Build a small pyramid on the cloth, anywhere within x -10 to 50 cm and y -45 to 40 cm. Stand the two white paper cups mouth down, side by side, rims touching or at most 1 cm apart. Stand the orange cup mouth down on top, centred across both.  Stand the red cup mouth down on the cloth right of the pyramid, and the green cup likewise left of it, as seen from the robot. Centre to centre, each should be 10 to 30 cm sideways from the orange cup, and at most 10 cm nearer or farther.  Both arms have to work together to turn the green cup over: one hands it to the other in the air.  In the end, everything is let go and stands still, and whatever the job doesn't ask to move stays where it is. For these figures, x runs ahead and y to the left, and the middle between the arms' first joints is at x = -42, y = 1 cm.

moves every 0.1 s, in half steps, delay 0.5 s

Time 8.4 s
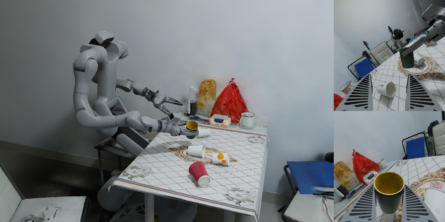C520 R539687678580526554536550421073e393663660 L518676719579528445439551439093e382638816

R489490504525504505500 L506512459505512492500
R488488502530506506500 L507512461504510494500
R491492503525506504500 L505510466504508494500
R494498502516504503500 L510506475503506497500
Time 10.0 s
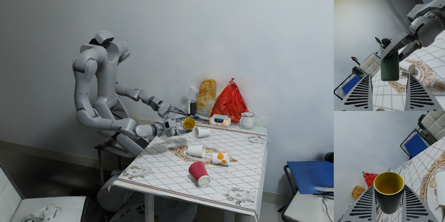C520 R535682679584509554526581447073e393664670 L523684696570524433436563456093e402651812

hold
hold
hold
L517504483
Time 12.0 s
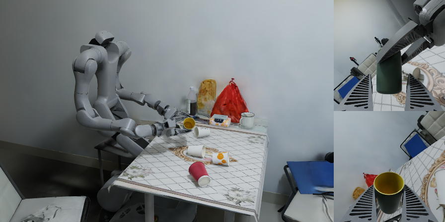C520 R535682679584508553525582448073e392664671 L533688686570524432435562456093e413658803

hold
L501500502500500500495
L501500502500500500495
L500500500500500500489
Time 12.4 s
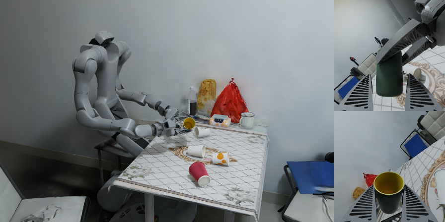C520 R535682679584508553525582448073e392664671 L534688685570524432435562456093e414659803

L500500500500500500489
L501500502500500500489
L500500500500500500489
L500500500500500500489
L500500500500500500489
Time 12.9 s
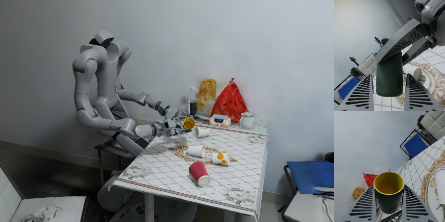C520 R535682679584508553525582448073e392664671 L534688685570524432436562456086e414659803

L500500500500500500489
L500500500500500500489
L500500500500500500495
L500500500500500500495
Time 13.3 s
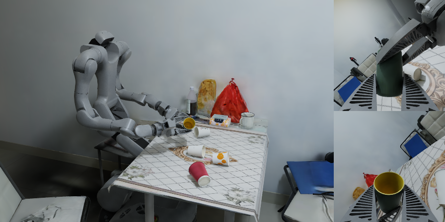C520 R535682679584508553525582448073e392664671 L534688685570524432435562456068e414659803

L500500500500500500495
L500500500500500500505
hold
hold
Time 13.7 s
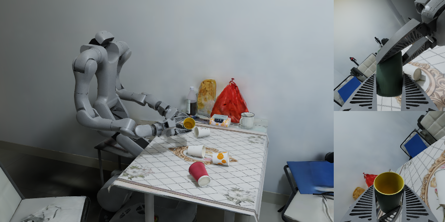C520 R535682679584508553525582448073e392664671 L534688685570524432435562456067e414659803

R500500500500500500522
R500500500500500500522
R500500500500500500514
R497500499
R472498483
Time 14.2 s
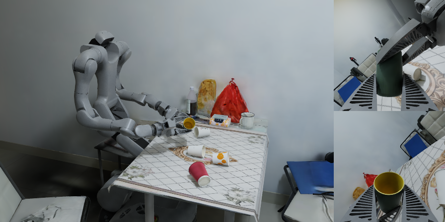C520 R535682679584508553525582448073e392664671 L534688685570524432435562456067e414659803

R450494467
R457500477
R458498479 L500496506504500499500
R448488468 L500494511509502497500
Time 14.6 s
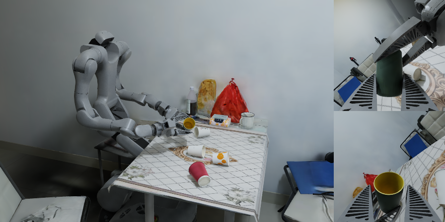C520 R535682679584508553525582448093e392664671 L534688685570524432435562456067e414659803

R440486460 L500490513511502494500
R463494480 L501494508507502495500
R471484479 L499494515513502495500
R466464466 L500488523521504492500
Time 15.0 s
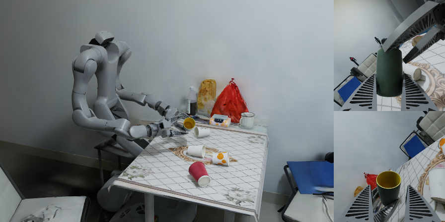C520 R528681673585508553525582448093e387664669 L534688685570524432436563456067e414659803

R463458458 L501484525523506492500
R475476479 L500490517513504495500
R477476479 L503488520514502493500
R468464465 L502488527522504490500
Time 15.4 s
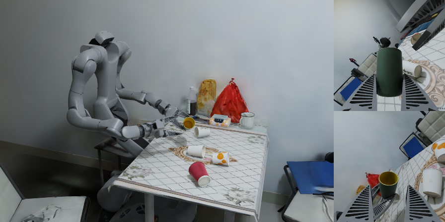C520 R519678666585508553525582448093e381663666 L534687687569527433437567461067e415658805

R468464465 L501486525523506492500
R469464467e478488457 L499488526524506491500
R466460461e473484450 L503484531526506488500
R469472462 L500486523522504490500
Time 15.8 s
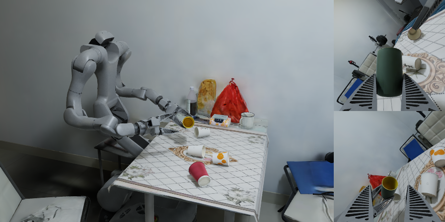C520 R513671659585508553525582448093e378662661 L534685691569532435439574472067e417657808

R474476469 L502486529526506490500
R474472469 L502488533532508488500
R483482483e474482465 L506484538533508486500
R493496498e470482471 L504486539533508486500
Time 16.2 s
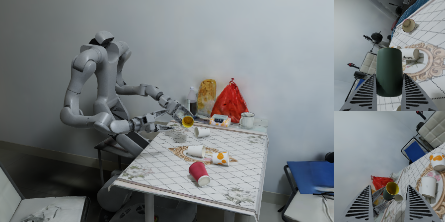C520 R506661650585507553526582448093e375661654 L534683698569540439444582490067e420655813

R500510500 L502488540535508485500
R501506502 L501490538535508485500
L500492534534510488500
Re483488483 L500494534536510487500
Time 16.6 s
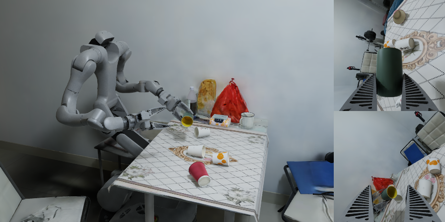C520 R501655644584507553526582448093e372658649 L535682705569547445451586511067e425652818

Re480486482 L503494537535510485500
R499506496 L500498534536510487500
L499500539536510487500
L500500534535510485500
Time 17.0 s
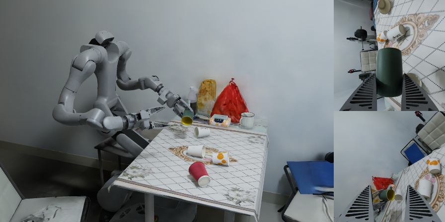C520 R501656644584508553525581448093e369656646 L536681713571552453459585532067e430649823

L499504539535510485500
Re486490486 L499508537536510487500
Re486488486 L499510539536508487500
L498510535536508487500
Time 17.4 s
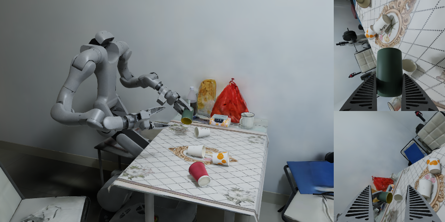C520 R501656644584508553525581448093e367655644 L536681722574556463469577555067e436644828

L499512537536510489500
L501512538536510489500
L502514540538508486500e491496505
L500518540538508486500e482502502
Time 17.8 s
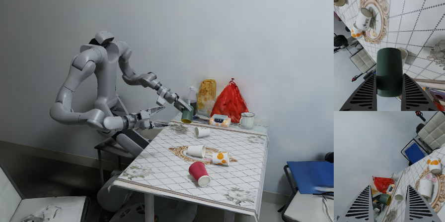C520 R501656644584508553525582448093e366654644 L537682730578557473480563575067e440640831

L494528541534508489500
L496528540534508489500
L498528541536508489500
L499528543538508488500e475506503
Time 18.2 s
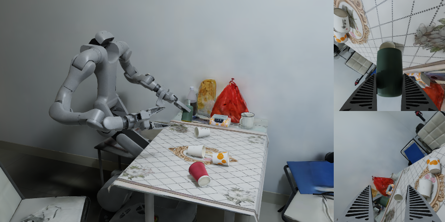C520 R501656644584508553525582448093e366654643 L538683739583553484491541591067e443636834

Re495494491 L499542532529506491500e460518496
Re495494491 L492558520518504498500
L494550513513502500500
L496538508e468518488
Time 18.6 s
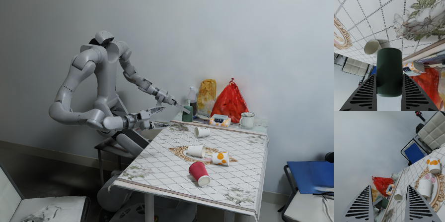C520 R501656644584508553525582448093e365654643 L538688747587549492499517598067e441636834

L501528502e461522487
L494532502
L496524501
L498518501
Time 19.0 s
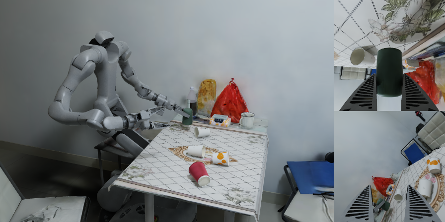C520 R501656644584508553525582448093e365653642 L538695752589545497503502600067e437638834

L499514498e474510493
L499510498e471512491
L494514502
L497514503
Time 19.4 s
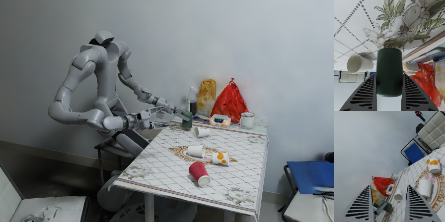C520 R501656644584508553525581448093e365653642 L538701753589546497503500600067e432641831

L499512503
L499506498
Le483506495
Le483504495
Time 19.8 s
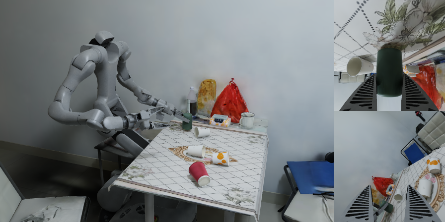C520 R501656644584508553525582448093e364653642 L538703753589545497503501600067e430643830

L496504501
hold
hold
hold
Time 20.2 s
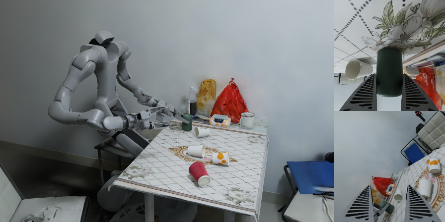C520 R501656644584508553525582448093e364653642 L538705753589545497503501600067e429643830

R500500500500500500509 L500500500500500500518
R500500500500500500509 L498498501500500500518
R500500500500500500506 L498498501500500500512
hold
R508506510498498501500 L478476499
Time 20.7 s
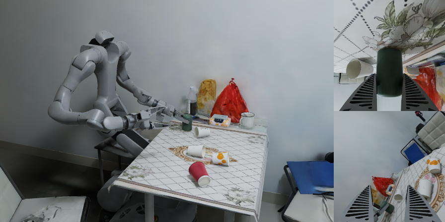C520 R501656644584508553525582448093e364653642 L538705753589545497503501600067e427644829

R514510520494496502500 L455458500e458488513
R514506514492498503500 L462470501e458492507
R521512528487498505500 L461472499497504503500
R533522548483494506500 L456454497496506501500
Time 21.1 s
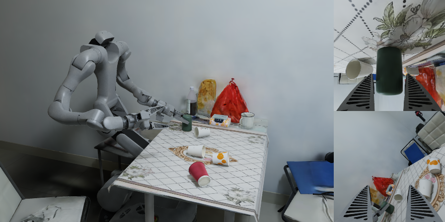C520 R501656644584508553525582448101e365653642 L538705753589545497503501600084e426644829

R529516545486494503500 L457462494497506503500
R532516539484494504500 L478468493494512507500e478460532
R537522548481494505500 L496466489488520509500e487438545
R532516541482494504500 L493474486490520508500
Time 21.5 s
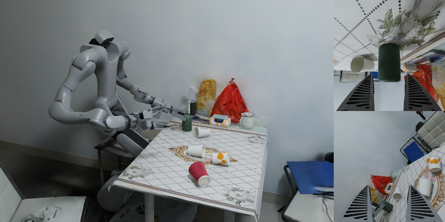C520 R505659649583513554524580444101e367654642 L532697754589545497503501600084e421641832

R532514541482494504500 L492474484490522508500
R537520548479494506500 L496466482486526509500
R532514541482494504500e531500486 L490474485490522508500
R534512541484494504500e535498485 L487484488491522510500
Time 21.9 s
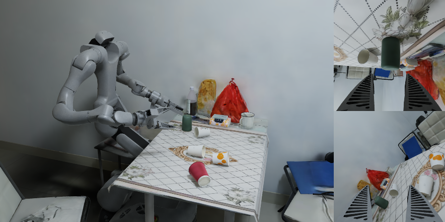C520 R511665659580523555523574437101e372655641 L529687753588546487511506599084e418632838

R540516545481494505500 L491482488486524509500
R536510540484496502500 L488490492488520509500
R537508542484494502500 L490498497491520510500
R539518547481494505500e556496490 L495492498489522510500
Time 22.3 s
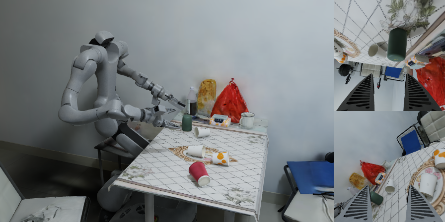C520 R517669667577532556522568430101e378656641 L530680751584547472525514596084e417620846

R535510538484496504500e549492484 L495496498489518510500
R539506530484496502500 L497494497488520509500
R543514542481494505500 L499488496488524509500
R538510539484494504500 L499492498490518508500
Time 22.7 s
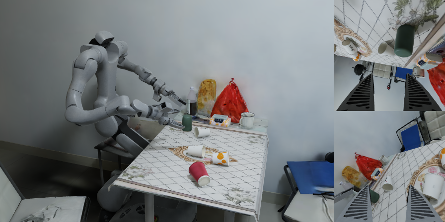C520 R523674677573541554523560424101e386656640 L529675748576547455539522589084e414609850

R541506540484494502500e561488499 L499490496488520509500
R542516544481496505500e568484498 L500484494486524507500
R542504532484498502500 L506486498489518506500
R545502536485496501500 L505484496489518506500
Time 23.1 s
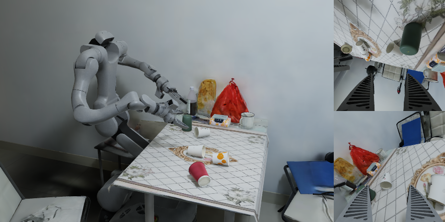C520 R530679686569551551523552417101e396656639 L529671747565547440551532580084e414602852

R543514548482494504500 L504478492486524507500
R539508541484494504500e569476507 L507480495489520506500
R541506542484494504500e569470502 L509480497489518506500
R551508534480496503500 L504476494486522507500
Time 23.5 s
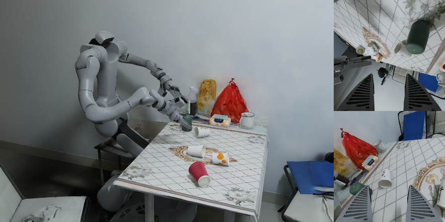C520 R537684697565561546524541412101e411654641 L529669746551544426562541567084e420599853

R544502539485496501500 L505480496488520507500
R536502540488494502500 L507478495489520506500
R531508533486496503500e552468515 L505478492488522507500
R529504528488496502500e547468506 L508478493489520504500
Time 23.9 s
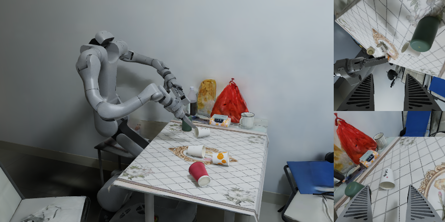C520 R543690706559569541526532409101e423651646 L529665745537539416569549553084e428597852

R528500513 L511480496492512501500
R518508508 L509484497494506500500
R511514507 L508488497
R508510505 L506490498496502501500e506514498
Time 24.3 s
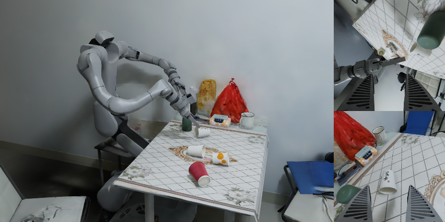C520 R549694715555575536529524407101e434647651 L529662744520533408573557537084e439595851

R508506505e505494490 L503490497e504518499
R507504506e504492488 L508490499497502499500
R511500500 L504494499
R507504502 L504496500500502500500
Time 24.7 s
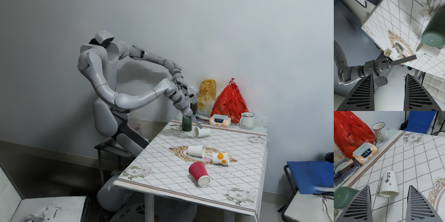C520 R552697717555576535529522407101e438644651 L530660744514530406575559530084e446594849

R505506502 L502496499
R505502502 L502498499498502501500e501518497
R505500502 Le499520498
R503498503 L509492501
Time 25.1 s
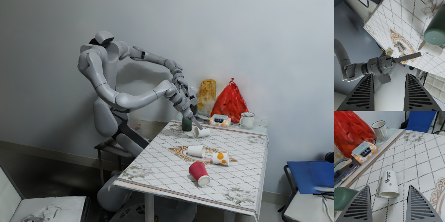C520 R553699718555576534529521407101e438643651 L530658743512529405575560528084e447595848

R503496503 L503496501
R503494503
R504494500
R504496500
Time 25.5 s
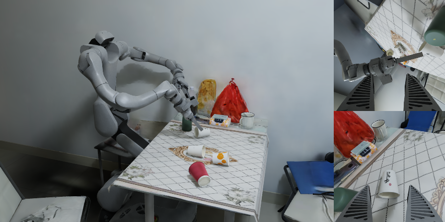C520 R553700718555576534529522407101e439643651 L530658743511528405575560526084e448596848

hold
hold
hold
hold
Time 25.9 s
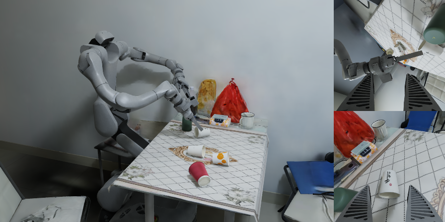C520 R553700718555576535529522407101e439643651 L531658744511528405575560527084e448596848

R505526509
R510546515
R511548517
R508526510
R505520509
R505522509
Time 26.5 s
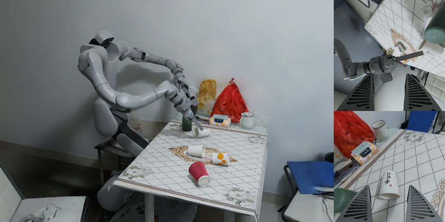C520 R554701718555576535529521407101e439643651 L531658744511528405575560526084e447597848

R505524509
R505520507
R504514505
R504512505
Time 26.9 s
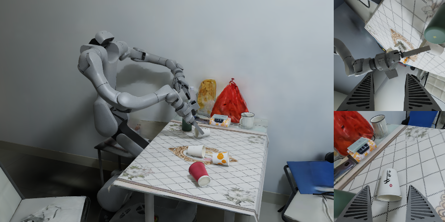C520 R556708721555576535529521407101e439644654 L530658744511528405575560526084e447597848

R503510503
R501510504500502500500
R501510504
R501512504
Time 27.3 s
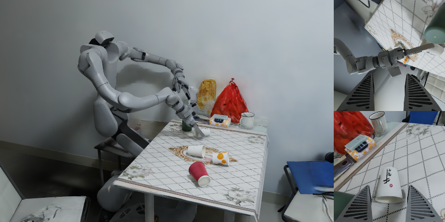C520 R557713722555576535529521407101e439644655 L530658743511528405575560526084e447597848

R501510502
R499506503
hold
hold
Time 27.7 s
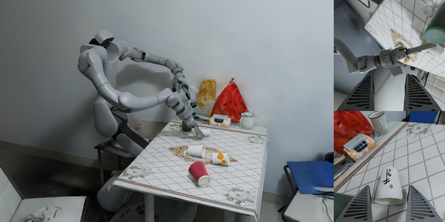C520 R558715723555576534529521407101e439644656 L530658743511528405575560526084e447597848

hold
R498502501500500500495
R498502501500500500495
R498500501500500500492
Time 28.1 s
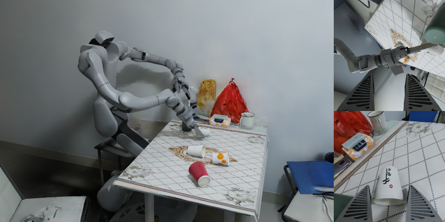C520 R558716723555576534528521406101e439645657 L530658743511528405575560526084e447597848

R500500500500500500492
R500500500500500500492
R500500500500500500492
R500500500500500500492
R500500500500500500492
R500500500500500500492
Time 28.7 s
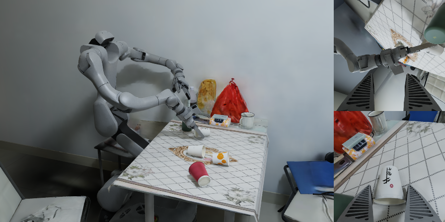C520 R558716723555576534528521407090e439645657 L530658743511528405575560526084e447597848

R500500500500500500492
R500500500500500500495
R500500500500500500495
R494470496500500500506
